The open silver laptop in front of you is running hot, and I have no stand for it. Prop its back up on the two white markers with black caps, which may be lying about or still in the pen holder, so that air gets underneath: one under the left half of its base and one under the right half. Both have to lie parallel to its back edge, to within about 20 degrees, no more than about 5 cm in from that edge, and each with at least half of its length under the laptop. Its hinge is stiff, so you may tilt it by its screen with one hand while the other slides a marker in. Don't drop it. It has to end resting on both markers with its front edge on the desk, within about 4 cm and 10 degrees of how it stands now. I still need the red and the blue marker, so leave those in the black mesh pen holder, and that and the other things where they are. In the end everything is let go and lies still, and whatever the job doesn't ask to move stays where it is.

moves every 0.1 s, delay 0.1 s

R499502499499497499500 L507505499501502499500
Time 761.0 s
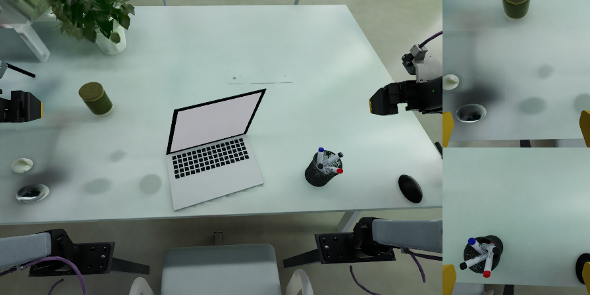C560 R607606340495590544600501508093 L389602330500587549600498504093

R497505499498494498500 L515509499502505499500
R495509498497489496500 L527515499504509498500
R493513497495485495500 L537512499508512497500
R492514497495484495500 L537509501511512497500
R491514496495482495460 L539507505512513495467
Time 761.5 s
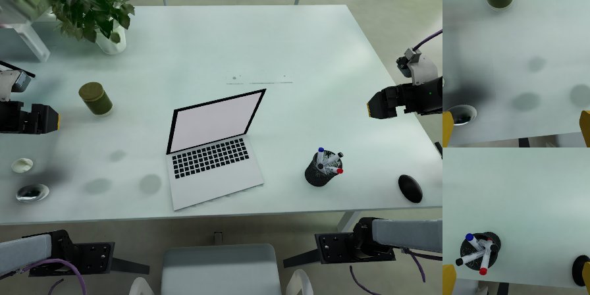C560 R606608339494591542599499516093 L396611328506588547600497494093

R491515495494482494460 L540507510511513494467
R490516495494481494466 L543507512511514493482
R490517495493480494486 L545506515510515493500
R491518494492480494493 L545504516510516492500
R492517494492480494500 L544502517510515492500
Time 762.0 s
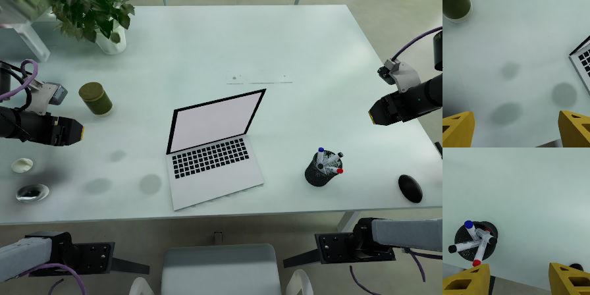C560 R603613339492593536593494536041 L412618329519585549596493474060

R492518492492480493500 L544502519509516492500
R492519490491480493500 L546502521508516492500
R492518490491481493500 L545503522507516492500
R493518490490481493500 L545504523505517492500
R493519489490481493500 L545503523505518492500
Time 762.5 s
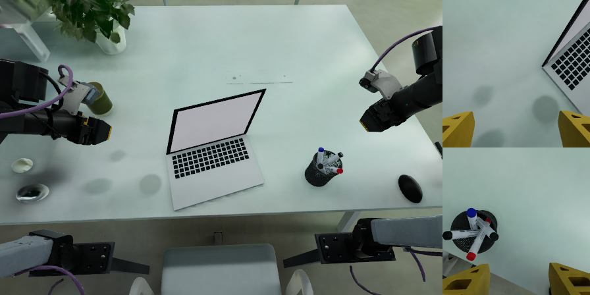C560 R599618338490595528582491557041 L427622335534580548589489456060

R494518488490481493500 L545501523505518492500
R494518487489481493500 L546497524505520493500
R495518488489480493500 L547494526506521493500
R495518488489481493500 L546489527507521493500
R496519487489481492500 L547487527507521492500
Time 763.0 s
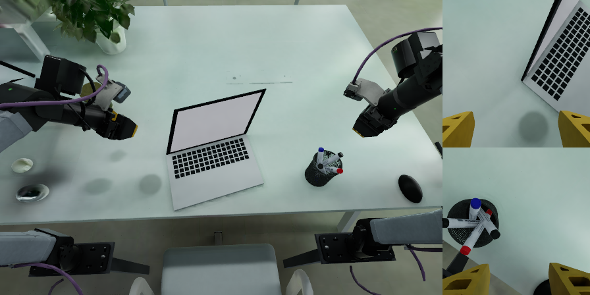C560 R596623338492598520567490574041 L442629343547580537578482440060

R496518486489480492500 L547487526506522492500
R496517486489481492500 L546489525506521493500
R497517487489481492500 L546492523505522494500
R498517487489481492500 L547493522504523494500
R499516487489481492500 L545493520503522495500
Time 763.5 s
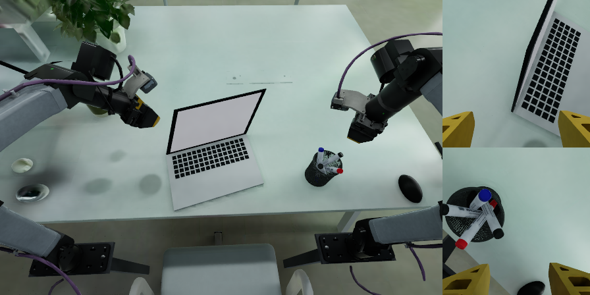C560 R594629337497599512548491587041 L457631353558577527562479424060

R499516487489480492500 L543498516501522496500
R499516487489479492500 L541502510499522497500
R500515487489481492500 L536502506498520497500
R501516488489479491500 L530503502497518498500
R501517488488477490500 L525502499497516498500
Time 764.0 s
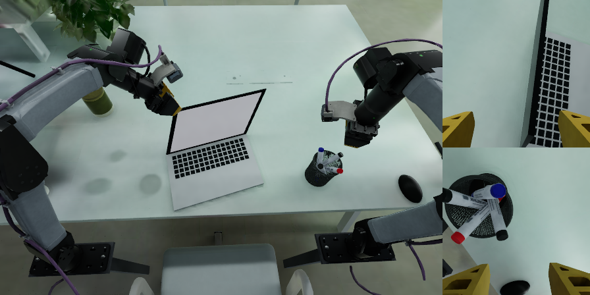C560 R592634336503600505527495596041 L472632364565574516544480412060

R502514488490482492500 L518499495497512498500
R503515489490481492500 L511499491497509498500
R504515490491480492500 L507498489497506499500
R504513492492483493500 L507497491497505498500
R504513492493488495500 L507496492498505498500
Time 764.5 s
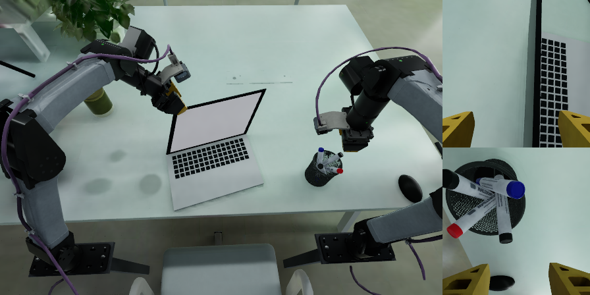C560 R592639334510599499505500600041 L475633365566575509537479409060

R504511493494493496500 L507496493498504498500
R504511493495495497500 L506498494498504498500
R503511493495496497500 L504500496498502499500
R503512492495496497500 L502501498
R503512492495496497500
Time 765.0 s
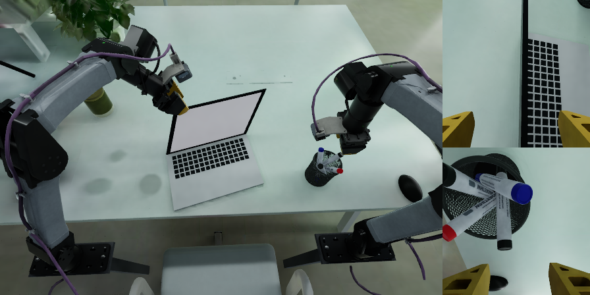C560 R592643334513599498499502600041 L477632363567574506533477408060

R503509492495497497500
R503505493495497498500
R502503493495497498500
R502503492495497498500
R502503492495498498500
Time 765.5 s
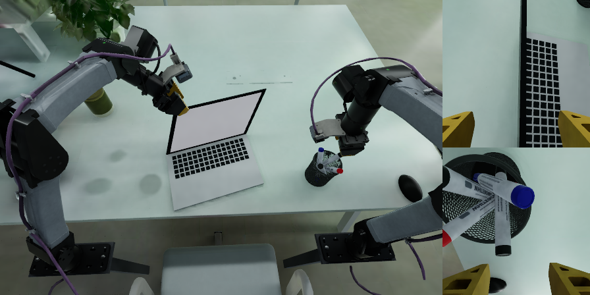C560 R592645334513599498498502600041 L477632363567574505533477408060

R502503491495498498500
R502503491495498498500
R502502492496499498500
R502501492496499498500
R502500493497500499500
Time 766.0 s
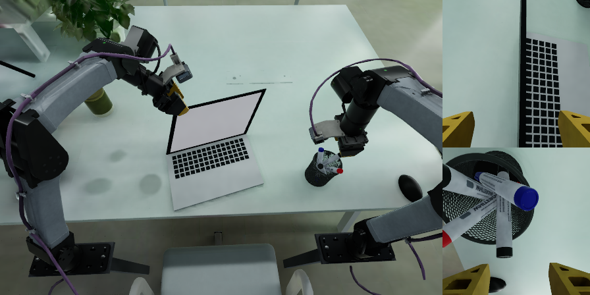C560 R593646334514599497496503600041 L477632363567574505533477408060

R502500494
R501500496
R501499498
hold
hold
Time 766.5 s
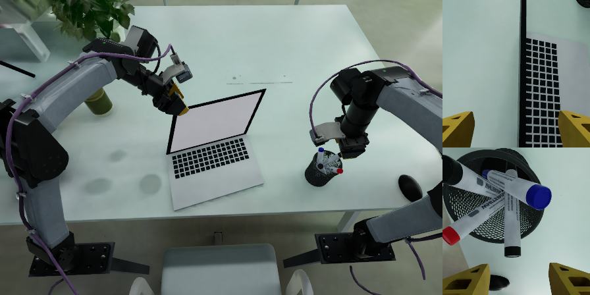C560 R593646332515599494496506600041 L477632363567574505533477408060

hold
hold
R502504499500500502492 L505505502501500501476
R503509498499500504492 L511510504501499501476
R503516496499500506495 L518517504500500502487
R504519499501501508500 L522523504
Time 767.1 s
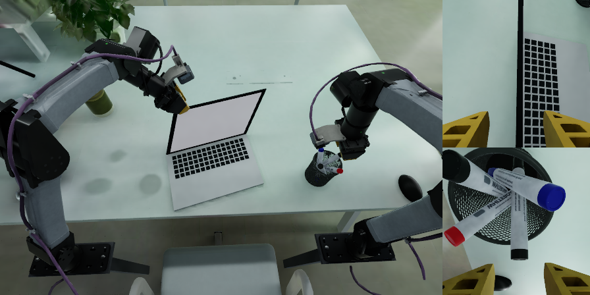C560 R594648330516598491495510599033 L479633362567574504532476408037

R500518504503501508500 L521523504499500502500
R496515508506500508500 L518521504
R492507511507499507500 L510514503500500502500
R492503511507500507500 L504507503501500501500
R493499511507500506500 L500502503
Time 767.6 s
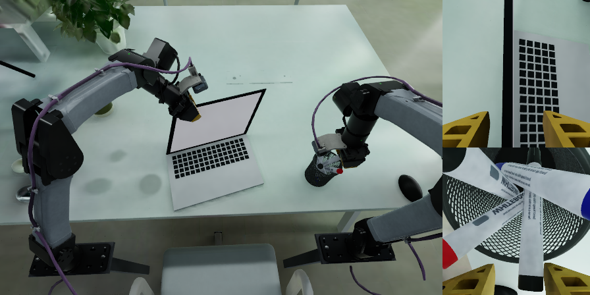C560 R597655328514598487495514599033 L486641361566575500530474408036

R493499509506501506500 L499501504
R493498508505501505500 L499501504
R493498507505501505500 L499501504
R494498506505501505468 L499501504501499500484
R496498505504501503468 L499501503501499500484
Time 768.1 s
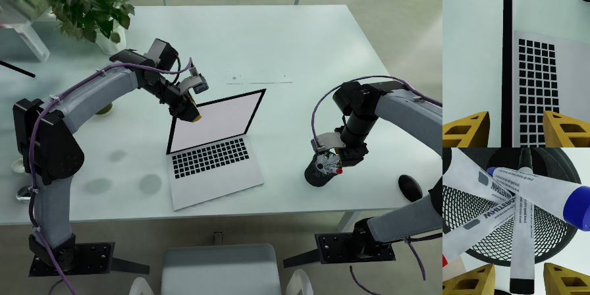C560 R596655329511599490495511599024 L487641361566575500529474408033

R498498502502500502487 L499501503501499500491
R499499502501500501487 L499501502
R499499501501500500487 L499502501
L498502500
R505487502 L498502500
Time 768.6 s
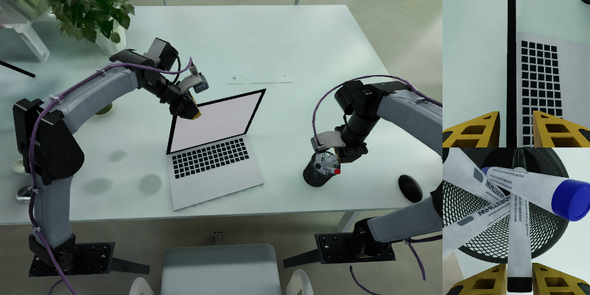C560 R595654330508599492495509600015 L487641362566575501530476408020

R509475502501500498490 L498502499
R517463503 L499501499499500501480
R522454501500499497490 L499500499499500501480
R521462496498499496490 L499500499499500501494
R520463490498498498490 L499499498498500500495
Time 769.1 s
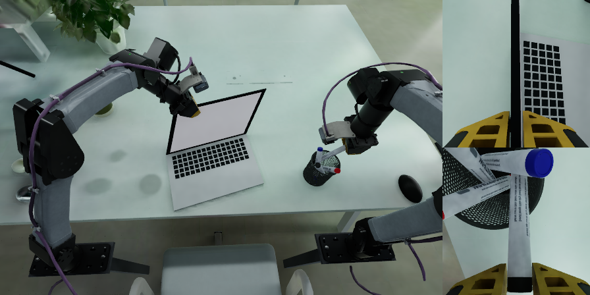C560 R599645334507600497497503600015 L487641362566575502530477407005

R519462486499497501490 L499499498498500500495
R518463487500497502490 L499499497498500500495
R516459484506496504490 L503491498503501499495
R514458481511494506490 L507482499509502498495
R506459489514493508490 L509473497513502498495
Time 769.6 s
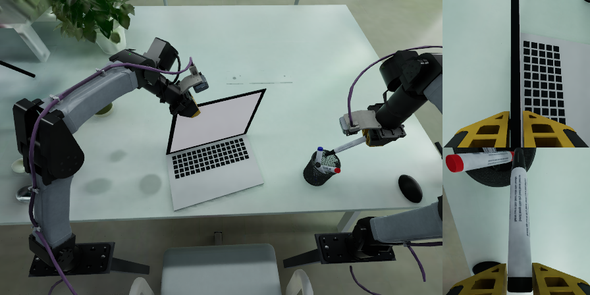C560 R606632332504600504497496600015 L487641362566575502530477407005

R496460500517492510490 L510465495518502499495
R480480514511490512490 L511460492520502499495
R471500523505490514490 L512455490521502500495
R466511530502490515490 L512454490522502500495
R473512528500493511490 L511460494519502499495
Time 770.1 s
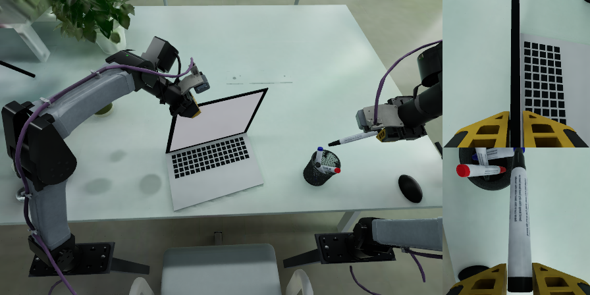C560 R604623332490598519491480598015 L488637360564576508531484406005

R473516530500493511490 L510460494519502499495
R472518532500494512490 L510460493519502499495
R468522535500493514490 L510458490521502500495
R474520528499495511490 L510460492519502499495
R473522527499495511490 L509461493519502499495
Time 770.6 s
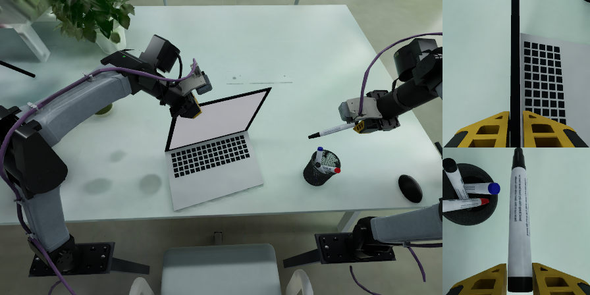C560 R594628342475595518485478596015 L489633357562577514531492405005

R471523528499495512490 L509463494519502499495
R467528532498494514490 L509462492520502499495
R474524526498496512490 L508464494519502499495
R474525526498496512490 L507466495517502499495
R472526526499495513490 L507468496516502499495
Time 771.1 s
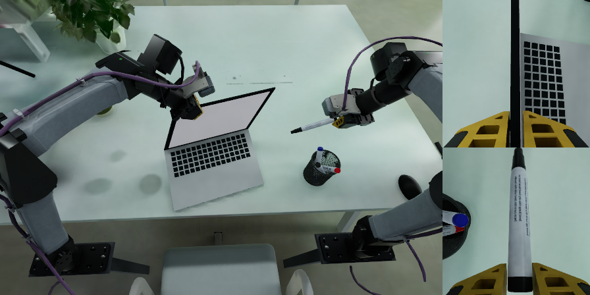C560 R585635351462591516482476595015 L490629353561577519531499405005

R467531529497493514490 L507468495517502499495
R474528523497495512490 L506468495517502499495
R474528522498494512490 L505471497515502499495
R473527523499494513490 L504475499513502499495
R468534525498492515490 L503478499512502499495
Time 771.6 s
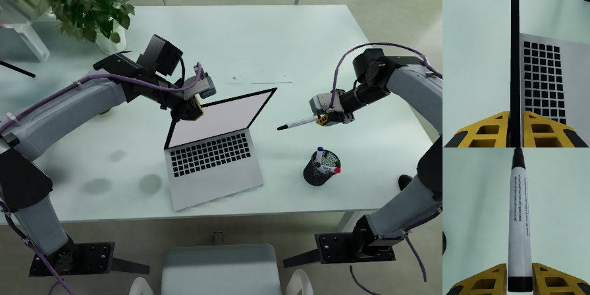C560 R578644359449585512480475595015 L490628352560577521531503405005

R474530520497493512490 L503478499512502499495
R475529520498493512490 L501482497509501500495
R474528521499493513490 L499487495507501502495
R471533524499492515490 L497491493505500503495
R476526521499493512490 L497491493505500503495
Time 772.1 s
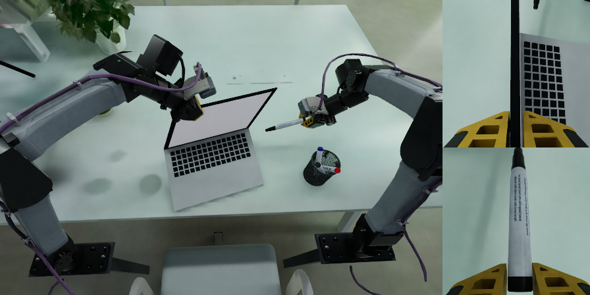C560 R570656364438578504477476594015 L490628352560577521531503405005

R479524518500493512490 L497491493505500503495
R481520516501494511490 L497491493505500503495
R482522515500494511490 L497491493505500503495
R483524511499494510490 L497492494505500503495
R485521509499494509490 L496493496504500502495
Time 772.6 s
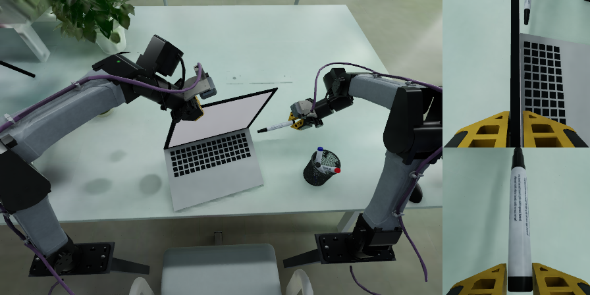C560 R565665369429571499473475593015 L491627351559577523531504405005

R486515507499495507490 L495496499502500502495
R488513507500496506490 L495498501
R489513505499497505490 L495499501
R491514504499498504490 L495499501
R491516503498498504490 L495499501
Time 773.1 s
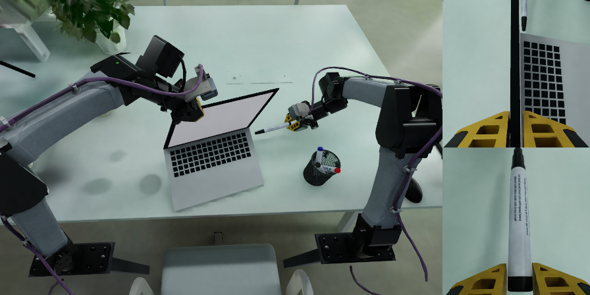C560 R564669371426567497471473592015 L491626350559577524531506405005

R491517503498498504490 L496499501
R492517502497498503490 L496498502
R492515501497498503490 L497498502
R492512501497499503490 L497498501
R492509501498499503490 L498498501
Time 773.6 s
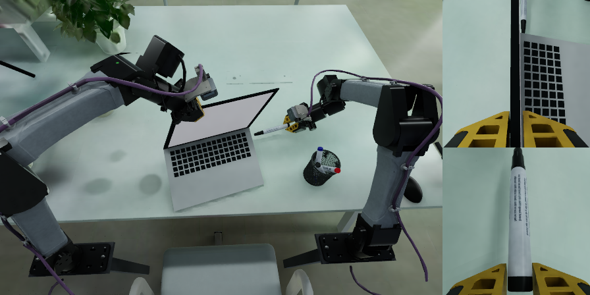C560 R563672371425566497471472592015 L491626350559577524531506405005

R492509501498499503490 L498498501
R493509500497499502490 L498498501
R493510499496499502490 L498498501
R494508499497499502490 L498498501
R496505500 L498498501
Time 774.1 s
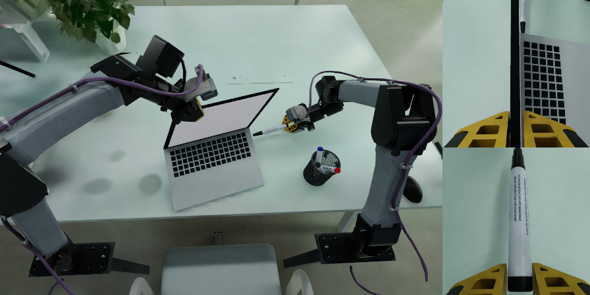C560 R562674371425566496471473592015 L491626350559577524531506405005

R498500501 L498498501
R499498502 L498498501
L498498501
L498498501
L498498501
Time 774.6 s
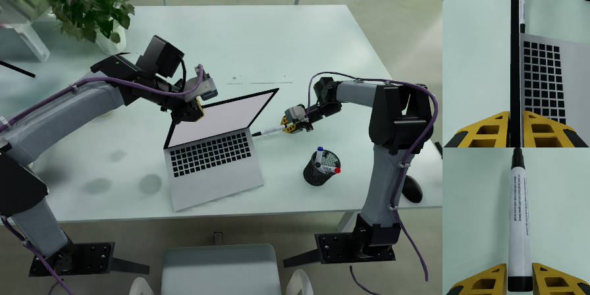C560 R561674371424564495471473592015 L491626350559577524531506405005

L498498501
R496502496499501498490 L509487501504503496495
R492504491499502497490 L520476502506506491495
R489505487499503496490 L528466503508507487495
R479504484501503496490 L525469503508507487495
R471496488505504496490 L523472503508507486495
R464492492508504496490 L518478504506505489495
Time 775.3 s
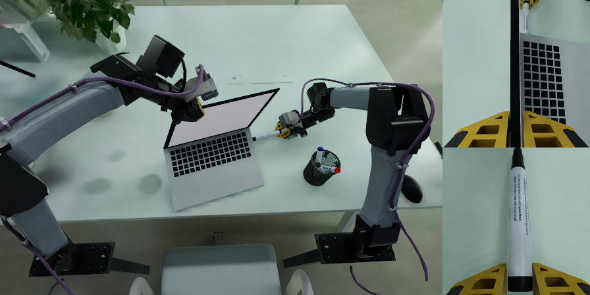C560 R555678367424564493471476593015 L491625349559577524530507405005

R461493493507504496490 L514483504505504491495
R476493500506505496490 L513483504505504491495
R477493502506506496490 L510487503503503493495
R475494500505506497490 L507491502502502495495
R483494500505506497490 L507491502502502495495
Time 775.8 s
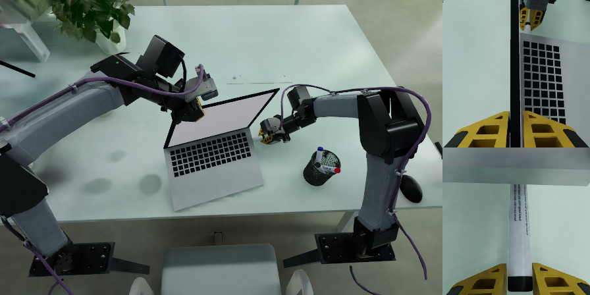C560 R540678361424565493470474592015 L491625349559577524530507405005

R485499497502503500490 L504495502501501496495
R491505497500502503490 L501498502500500498495
R496500504503501503490 L499500501500500499495
R497496510506500503490 L498503500499499500495
R498497508505500502490 L497506503496501499495
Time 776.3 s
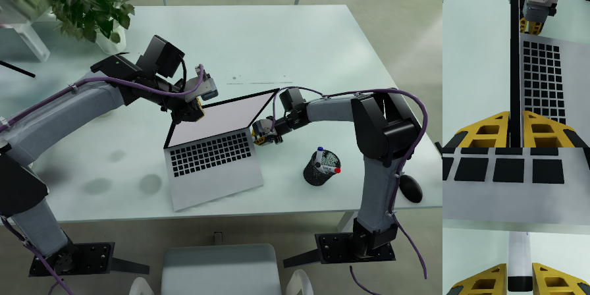C560 R533678361422563495471472591015 L491625349559577524530507405005

R499498506505500501490 L496510506492502498495
R500498506504500501490 L494517512488501497495
R500498505504500501490 L493523518485501496495
R500498505503500501490 L495528520483501495495
R500498504503500501490 L497529518483501494495
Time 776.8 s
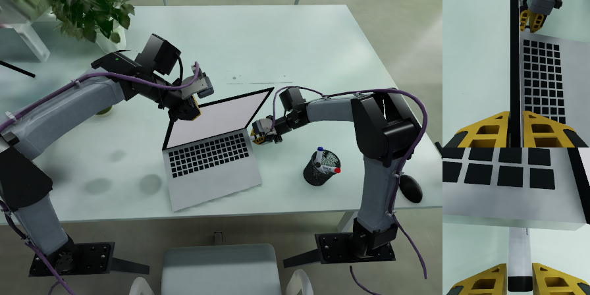C560 R533677361422562495471470591015 L488629353559579519531499405005

R500498504 L499523512486502495495
R500499503 L498521510487501494495
R501497502 L497520509487501493495
R500497502 L495522510486500493495
R500497502 L497521508487500493495
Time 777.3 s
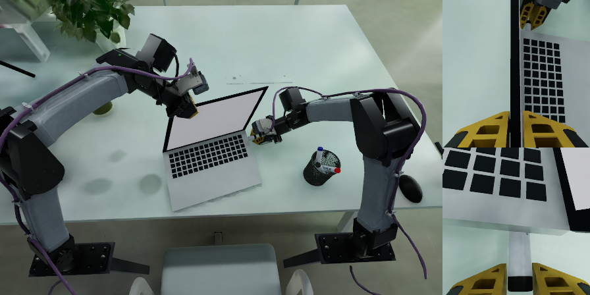C560 R533678362422562496471469591015 L486633357562578512531489406005

R500497501 L497520507488500494495
R500497501 L497520506488499494495
R499497501 L496521506487499493495
R499497500 L496522506487499493495
R499497500 L496521506487499493495
